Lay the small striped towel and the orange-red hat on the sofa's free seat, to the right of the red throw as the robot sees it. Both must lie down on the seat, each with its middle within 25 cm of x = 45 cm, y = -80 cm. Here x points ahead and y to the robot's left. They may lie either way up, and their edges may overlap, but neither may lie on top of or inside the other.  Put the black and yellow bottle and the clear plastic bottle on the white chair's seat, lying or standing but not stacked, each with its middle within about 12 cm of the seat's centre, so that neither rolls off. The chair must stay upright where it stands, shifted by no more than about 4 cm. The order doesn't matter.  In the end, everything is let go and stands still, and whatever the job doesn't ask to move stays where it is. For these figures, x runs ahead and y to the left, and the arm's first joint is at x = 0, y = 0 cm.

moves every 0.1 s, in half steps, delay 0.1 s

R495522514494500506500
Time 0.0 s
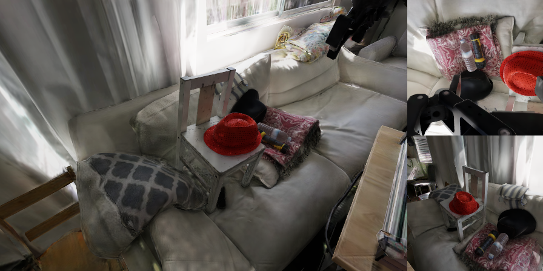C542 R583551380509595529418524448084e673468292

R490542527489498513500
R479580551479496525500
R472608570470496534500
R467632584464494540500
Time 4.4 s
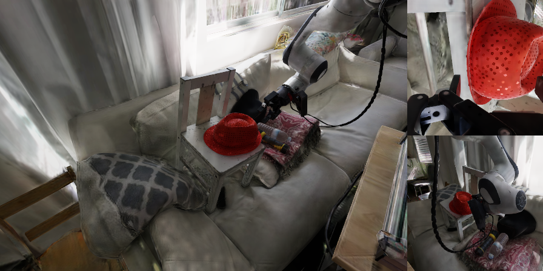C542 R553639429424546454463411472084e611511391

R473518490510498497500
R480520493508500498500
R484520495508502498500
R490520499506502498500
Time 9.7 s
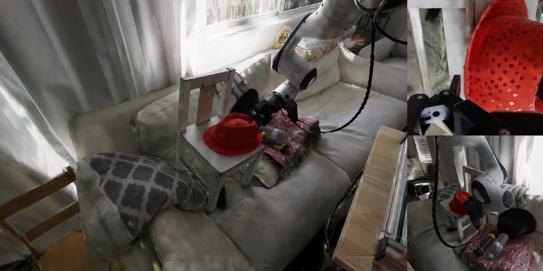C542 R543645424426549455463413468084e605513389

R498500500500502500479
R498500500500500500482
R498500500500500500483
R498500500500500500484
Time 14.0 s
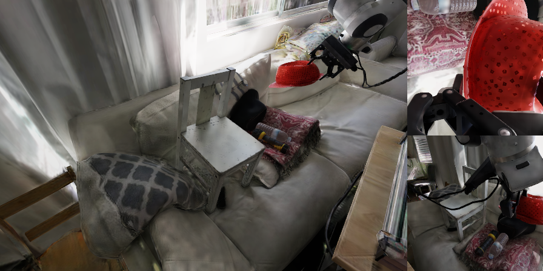C542 R618608472468587537443451566079e624474368

R556544565498548496490
R556556567500538500490
R560564570500532502490
R552554561500524502490
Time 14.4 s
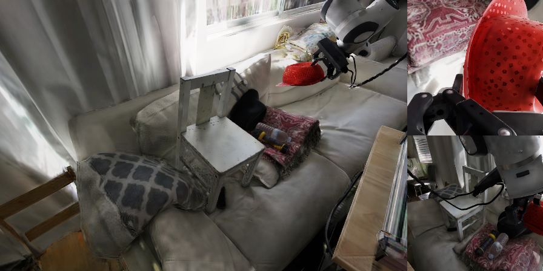C542 R627615480480588542459453578079e619481374

R550558561500522502490
R542562560502522504490
R542570562502524504490
R535560554502520504490
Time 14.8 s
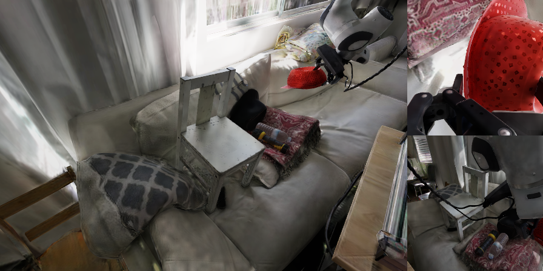C542 R634623486484588544468453582079e618489381

R537564556502520502490
R540566558504520502490
R544570563504522502490
R537558556504518502490
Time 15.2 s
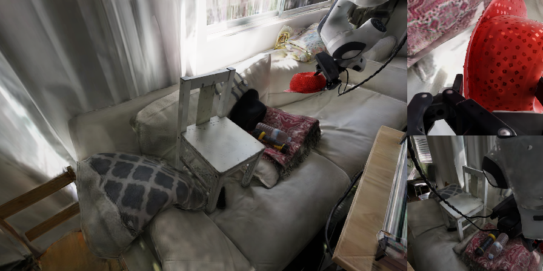C542 R639633491488588545475453585079e617499388

R540560558504520502490
R540562560504522502490
R544568565506522502490
R538558558506518502490
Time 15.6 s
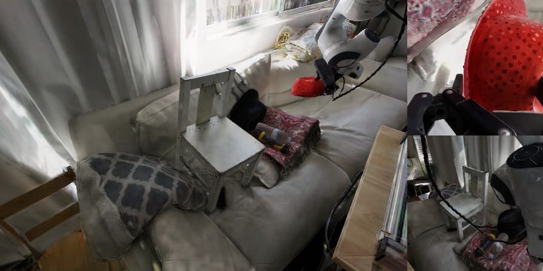C542 R645643496492588546483453587079e617509393

R535564556506520502490
R535570556506522502490
R536576558506524502490
R529564552506518502490e524588527
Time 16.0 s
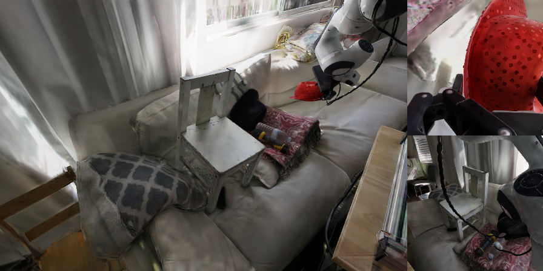C542 R649652500496588547490452587079e618519397

R525570551508514502490e526592524
R521574549510512501490
R521580551512510501490
R519566545510506501490
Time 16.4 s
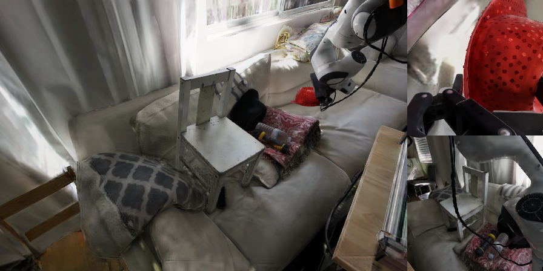C542 R653665503500587549498451587079e621532401

R515572541512504499490
R508576540512502499490
R504580540514500499490
R504568538514498499490
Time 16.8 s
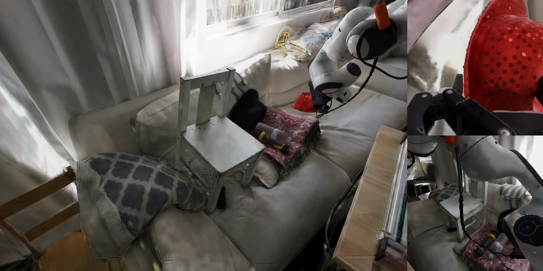C542 R654675505501586551501449586079e623544401

R504562536514498499490
R504552536512498497490
R502542536512498497490e538576492
R500532536512498497490e538568492
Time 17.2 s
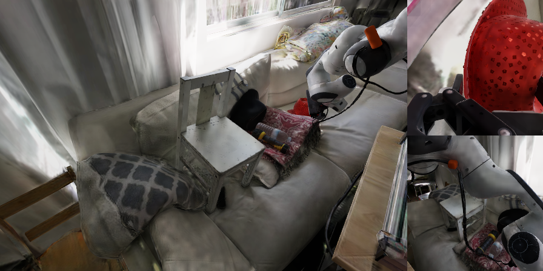C542 R655688505502585553502447584079e626556400

R500524534512498499490
R502516534510498499490
R502516528508496500460
R501520522506496500460
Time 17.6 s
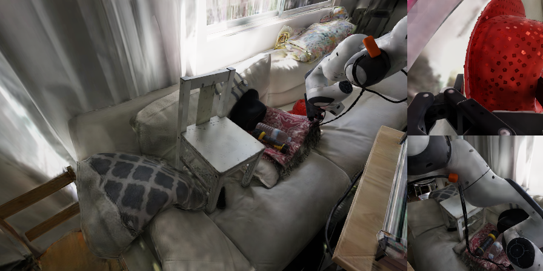C542 R655691507502583556502444583077e629563399

R501522518506496500460
R501526514506498500490
R501524512
R502520508e526534492
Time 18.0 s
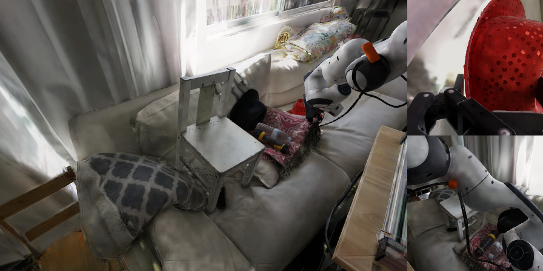C542 R654692508503582557502443582077e630566399

R502518506e524526495
R502516506
R504514506
R504514504
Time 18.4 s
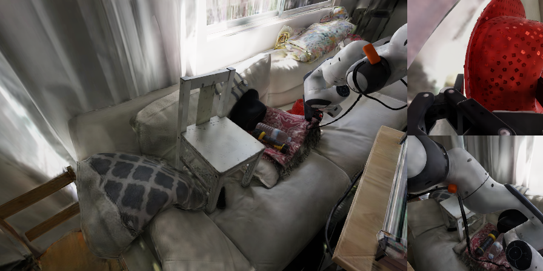C542 R654693509503581558504442581077e631568398

R504514502500494500490
R504512502500494500514
R504512502500494500507
R504512502500494500507
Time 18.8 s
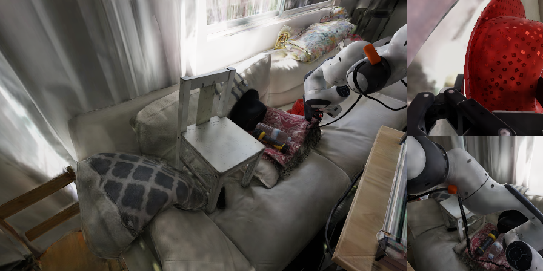C542 R654693509503581558504442581081e632569398

R504510504500494498500
R501502510502492498500
R495496516502492500500
R493492516502494500500
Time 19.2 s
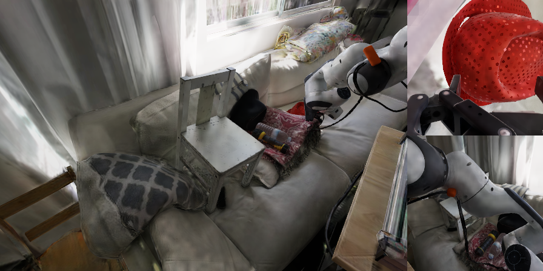C542 R655696507503582557503443582084e632570398

R493492516502494500500
R493492516
R495492516
R495492514
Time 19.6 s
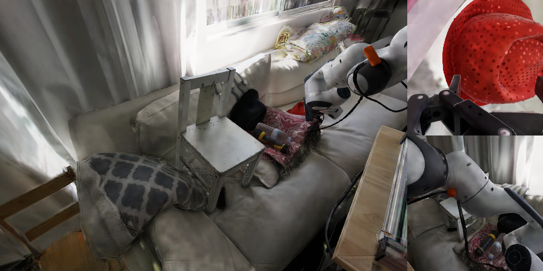C542 R655696507503582557502443582084e632570398

R495494514
R495494514
R495494514
R495494514
R495494514
R495494512
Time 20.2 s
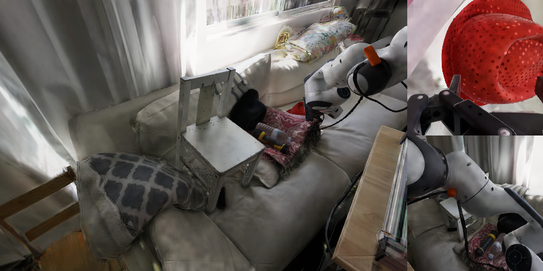C542 R655695508503582558501442582084e633570398

R496496508
R496500504
R496502502
R496502502
